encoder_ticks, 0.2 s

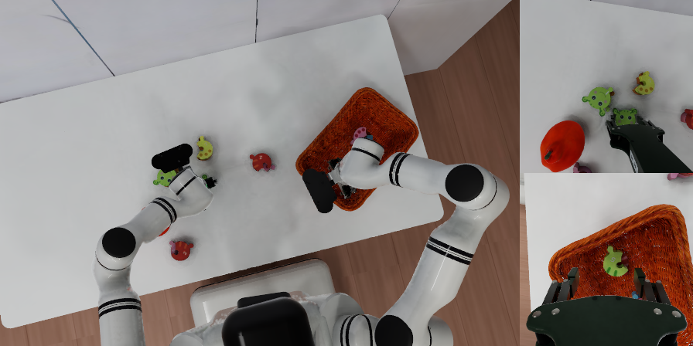R joints 72 59 7 95 99 -50 -51, 307 -248 138, 1 -1 -100, 98 21 0, 62. L joints -73 -105 -17 -50 -81 53 110, 380 97 18, 12 2 -99, 15 -99 0, 63. Camera 198 -24 1417, 13 -3 -99, -22 -97 0
2866,2719,2128,3124,3177,1478,1472,62,1216,850,1860,1483,1122,2652,3303,63

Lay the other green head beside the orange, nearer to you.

2866,2719,2128,3124,3177,1478,1472,63,1209,867,1855,1465,1118,2662,3297,63
